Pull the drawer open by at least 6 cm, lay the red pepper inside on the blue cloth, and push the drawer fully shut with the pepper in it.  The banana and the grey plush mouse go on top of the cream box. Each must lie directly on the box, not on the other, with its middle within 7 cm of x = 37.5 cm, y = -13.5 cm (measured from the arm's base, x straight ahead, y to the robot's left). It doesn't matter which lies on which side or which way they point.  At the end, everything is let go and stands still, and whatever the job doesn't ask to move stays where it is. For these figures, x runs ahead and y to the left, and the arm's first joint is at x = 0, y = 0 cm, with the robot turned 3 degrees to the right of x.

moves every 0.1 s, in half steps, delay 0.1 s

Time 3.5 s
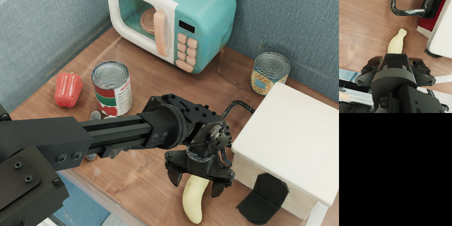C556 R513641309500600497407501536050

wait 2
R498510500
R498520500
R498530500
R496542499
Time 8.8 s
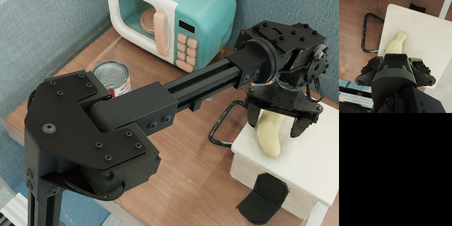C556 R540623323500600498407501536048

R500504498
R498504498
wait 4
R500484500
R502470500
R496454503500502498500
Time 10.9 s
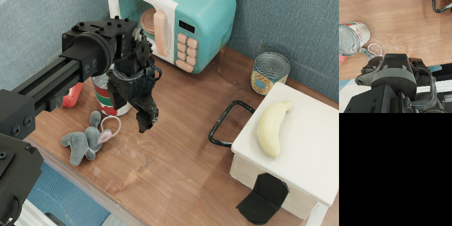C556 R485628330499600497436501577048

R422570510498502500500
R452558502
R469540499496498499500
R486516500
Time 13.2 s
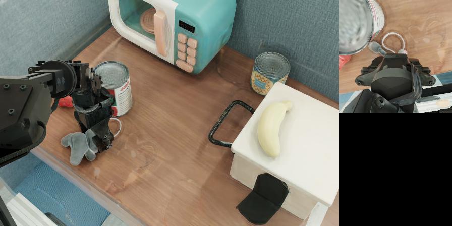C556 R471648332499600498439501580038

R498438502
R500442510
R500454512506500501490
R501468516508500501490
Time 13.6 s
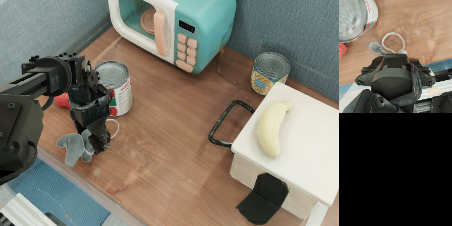C556 R470643328499600492440506580038

R501476520508500501490
R501480520508500501490
R501480520508500501490
R501482518508500499490
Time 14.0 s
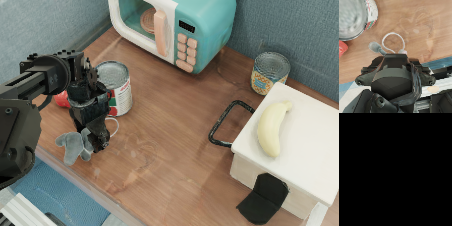C556 R470642328499600492440506580038

R501482518508500499490
R500486512
R499492506
R501496504
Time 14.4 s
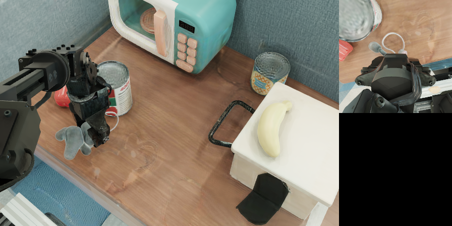C556 R471640330500600495440504580038

hold
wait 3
R502482500
R506464499
R526436497502498502490
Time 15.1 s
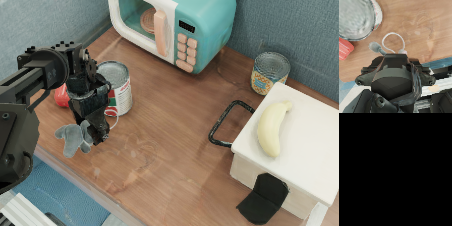C556 R471637330500600495440504580038

R544416494502494502490
R587428489504496499490
R621452481504496499490
R638466474500500500490
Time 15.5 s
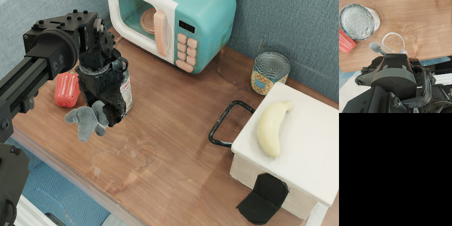C556 R481624329500600495431503573038

R643470473500502500490
R643474473500500502490
R643480469498500502490
R643482469498500502490
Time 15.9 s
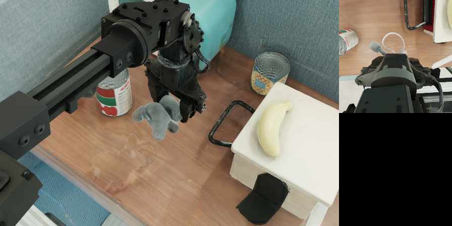C556 R507615325501600498426502568038

R641484469497498505490
R642488467497500505490
R640492467499498504490
R631522469499496504490
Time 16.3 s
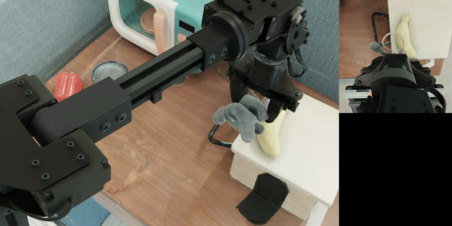C556 R534609321501600498422502563038

R627552470499498504490
R591574476497500507490
R560584481497500507490
R527568491
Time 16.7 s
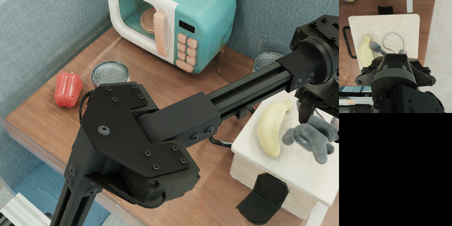C556 R554616316499600497420501560038

R512550498
R502528500500500502514
R499522496498500502512
R499518496499500504510
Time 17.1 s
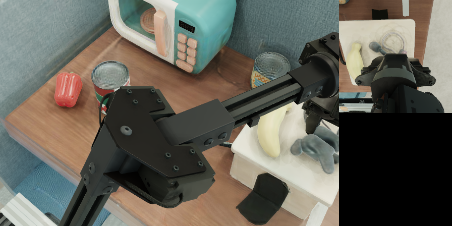C556 R557621317501600498420502560043

R497520496
R495520497
R497520496
R497516496
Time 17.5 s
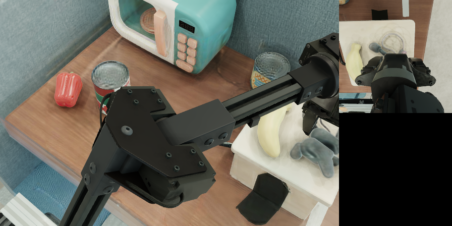C556 R558621317501600498420502560049

R498512498
R498508498
R498506498
R498504498
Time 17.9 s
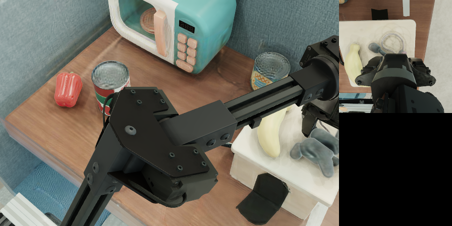C556 R558622317500600498420501560049

hold
hold
hold
hold
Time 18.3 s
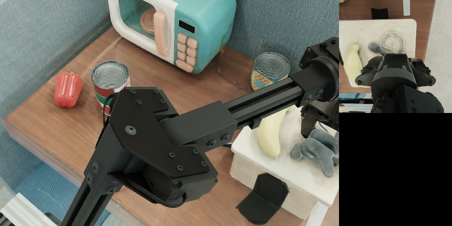C556 R557623316500600497420501560049

R502484500
R500470502
R502454502
R501444504
R478434526503500493500
R450438541503500493500
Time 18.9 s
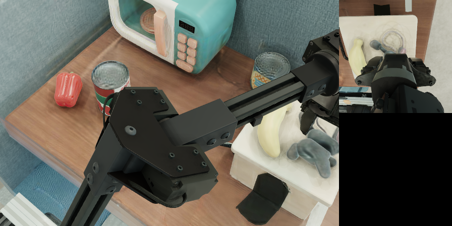C556 R556619316496600495420499560049

R417448561503498493500
R393462576501496496500
R382490580500492498500
R382502578502492498500
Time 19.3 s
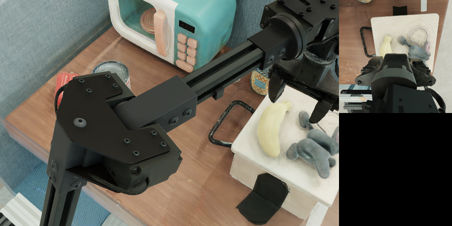C556 R542612326497600496422500563049

R405534561502492498500
R431564547501494496500
R449592531
R457608524
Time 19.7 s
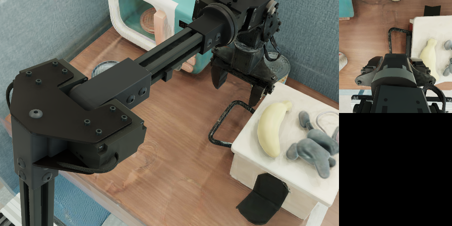C556 R526622337499600498421500561049

R472598513
R481590505496496503500
R490560504
R494538501
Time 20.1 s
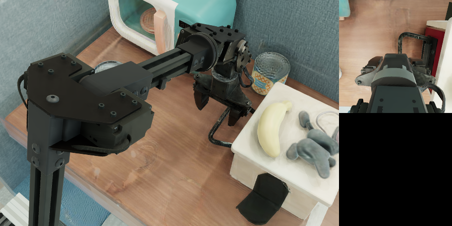C556 R522640339499600499420500560049

R496518501
R496506501
R496502503
R496500503
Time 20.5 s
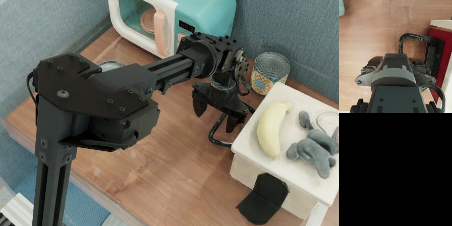C556 R522643339499600499420500560049

R496500503
hold
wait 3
R489498508
R477498518
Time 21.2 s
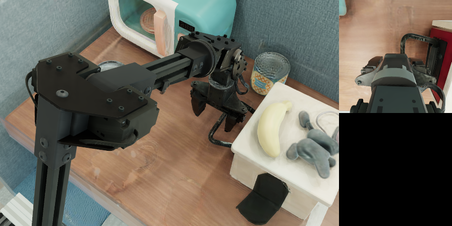C556 R521644340499600499420500560049

R453498533
R435496546
R419494557
R412492564500494500500
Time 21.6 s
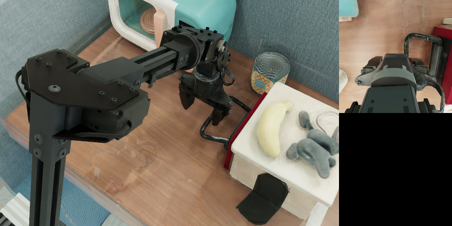C556 R515644344501600498422502562049

R423492558500494500500
R432492553500494500500
R449490544502494502500
R463490535504494501500
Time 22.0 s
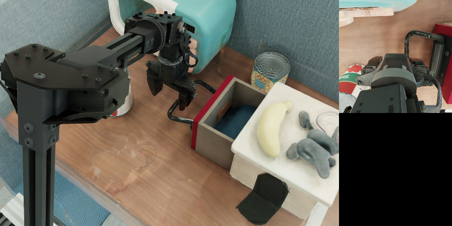C556 R502645352500600495421503561049

R478490526
R489490518
R493490516
R495490517
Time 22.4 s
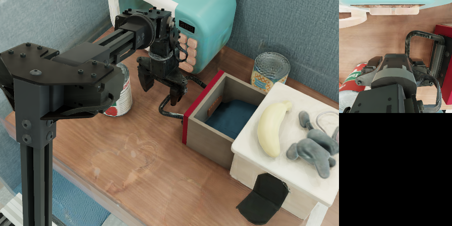C556 R499645354500600495420503560049

R495490517
R495488515
R496490513
R498492511
R499494506
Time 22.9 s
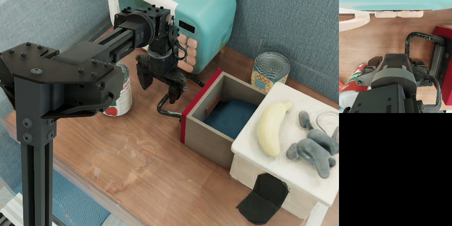C556 R498644355500600496420502560049

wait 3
R511492494
R524484488
R522460488
R520436488
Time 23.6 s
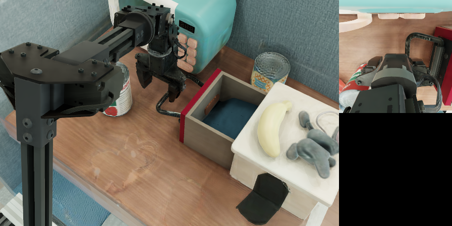C556 R498643355499600495419502559049

R509416494503494495500
R499410494505486493500
R462426490504476489500
R427442490506470487500
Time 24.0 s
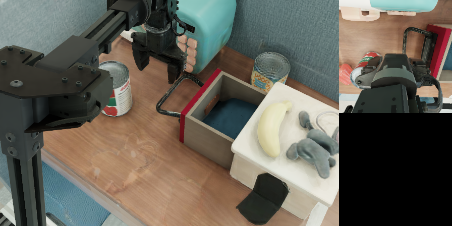C556 R497629355500600497416502554049

R392470487504464487500
R373494482502462487500
R368510477500464488500
R371510480502464487500
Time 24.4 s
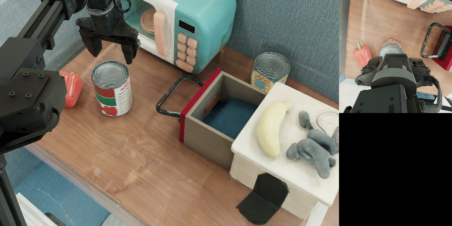C556 R477621356508600504406507534049

R395532482500468490500
R422556483499476492500
R463578488497488494500
R492592491495494495500
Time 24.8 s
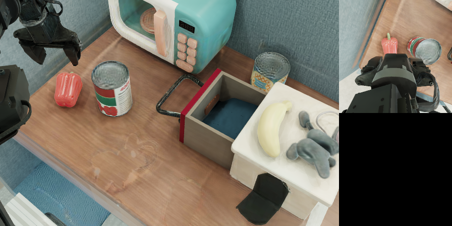C556 R456624356511599512402509518049

R512584488489500496500
R514560485489500496500
R514536485493502497500
R515524483493502495500
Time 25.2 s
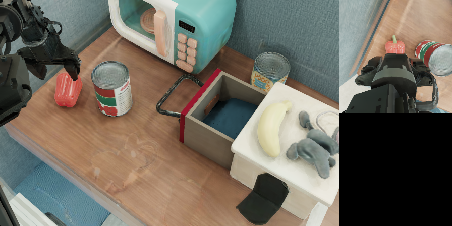C556 R455635357512599512402510516049

R516518485493500495500
R514518485493500497500
R513518483493500497500
R515518483493500497500
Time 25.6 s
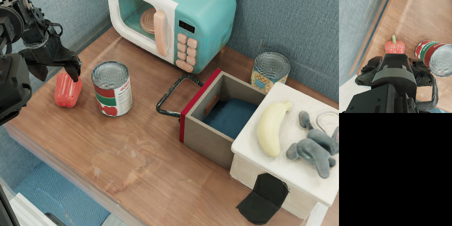C556 R455636357512599511402510516049

R510512490
R508506497
R504504497
R502504498
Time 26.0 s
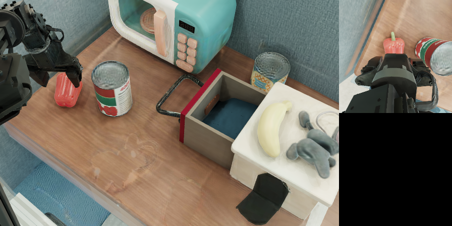C556 R456637355513599509402511516049

R502500498
hold
hold
hold
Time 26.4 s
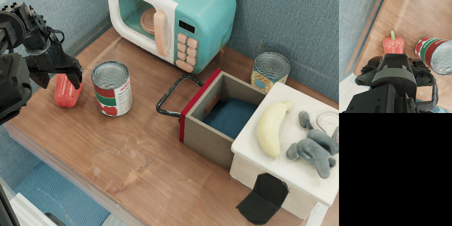C556 R456638355513599509402511516049

hold
R501510504
R503522506
R502536502
R502544500
R500538500
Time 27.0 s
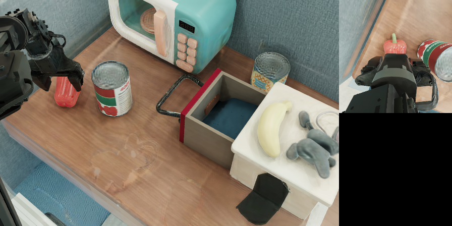C556 R456642356513599510402511514049

R500530500
R500516498498502498460
R501506496498502498460
R500502498498500500460
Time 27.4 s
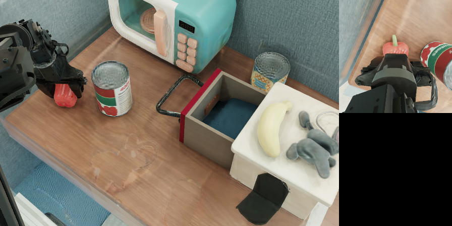C556 R456646357513599509402512515041

R500502498500500500460
R500502498500500500460
hold
R502488500
R500472502
R498448502
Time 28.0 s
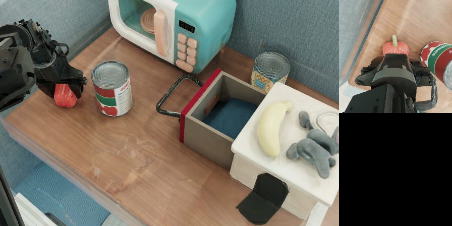C556 R456646356513599509402512515040

R498430502
R498432511506500501490
R497444515509500503490
R493462517509500503490
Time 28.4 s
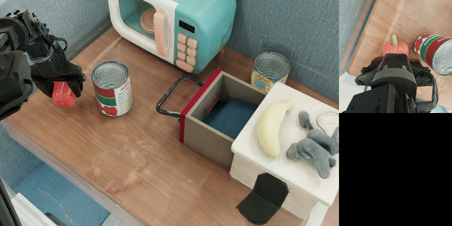C556 R457640353516599503402515514040

R495470517509500503490
R497476515507502503490
R495476515507500503490
R495474515509500503490
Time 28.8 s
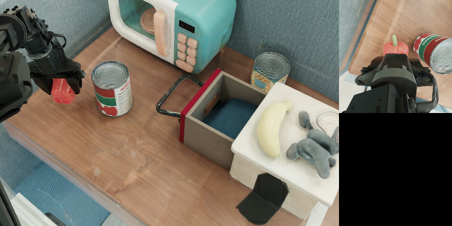C556 R457639353516599503402515514040

R493476517509500503490
R496484511
R499492506
R500494502
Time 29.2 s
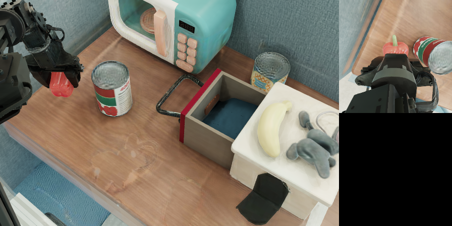C556 R456637355515599507402514515040

hold
hold
hold
hold
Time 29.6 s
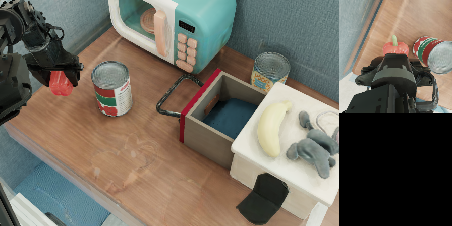C556 R456636355515599507402513515040

R498482500
R500466502
R506436501500490502490
R514414498501478504490
R555432488503470504490
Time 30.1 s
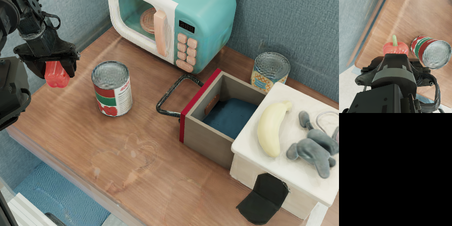C556 R456628355513599506401513507040

R596458479501464504490
R626484468497468505490
R641500459497470505490
R646512450492472503490
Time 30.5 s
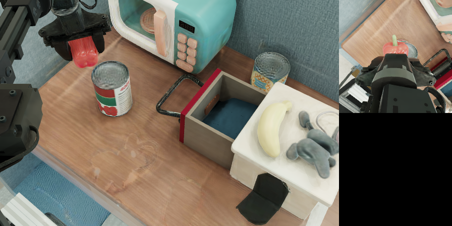C556 R472617354506599511403509475040

R648512450490470504490
R643512448490470504490
R641514449491472506490
R640514451491472506490
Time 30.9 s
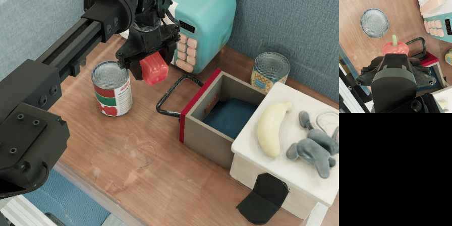C556 R498617345501600509416505447040

R643510457492472503490
R623518462492474503490
R604528467492480503490
R561554479494492503490
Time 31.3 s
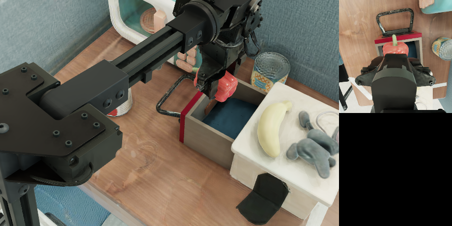C556 R522617339498600504432501427040

R530574487
R509582492
R499586492495500505490
R492578489493500507490
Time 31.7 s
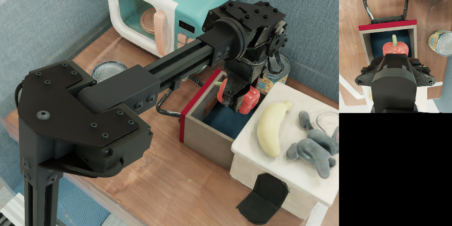C556 R529626339500600506434504425040

R492562489493502507490
R492542487493502505514
R492530487495500505510
R492524489495500505509
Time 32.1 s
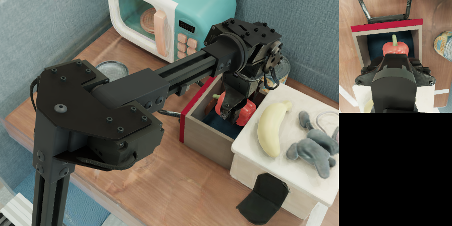C556 R529632339498600505434503425044

R492524489495502505500
R492524489495502505500
R492524489495502505500
R495516493
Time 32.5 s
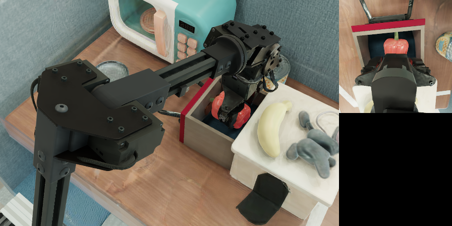C556 R529634338497600504434501425049

R497510494
R497506496
R500504498
hold
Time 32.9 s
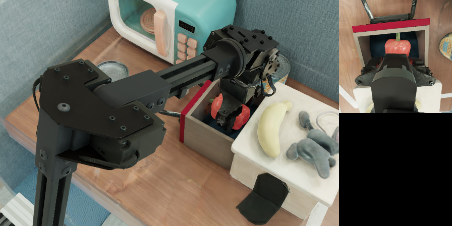C556 R528635337496600503434500425049

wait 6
R500486500
R502470500
R504450499
R508432501
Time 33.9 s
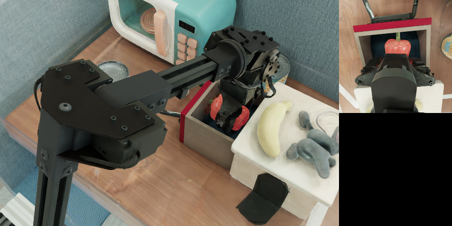C556 R527635336494600501434496425049

R513430506503500495500
R514434512506500491500
R493442519505498491500
R475440529503496491500
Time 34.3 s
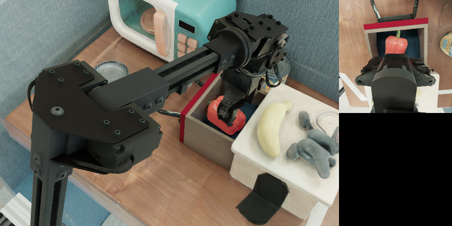C556 R527628336492600500433494426049

R442462551503492491500
R418490567503488491500
R401516574501484492500
R395532575500484490500
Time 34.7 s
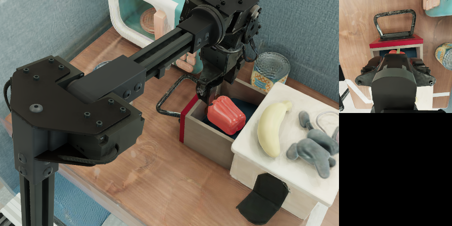C556 R518624344495600500433497426049

R402552564497486492500
R407564559497486494500
R430576541495488497500
R452574525494490499500
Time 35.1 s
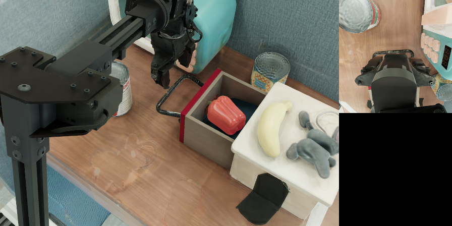C556 R502633357501600502438502422049

R477552510496494499500
R490536502
R498516498
R498504500
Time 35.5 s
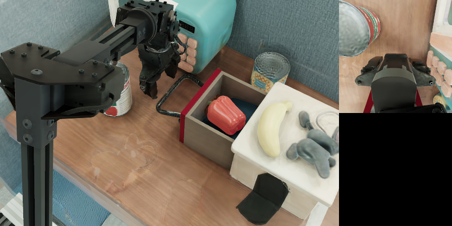C556 R498643359501600500440500420049

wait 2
R509498492
R520498484
R541496468
R560492459
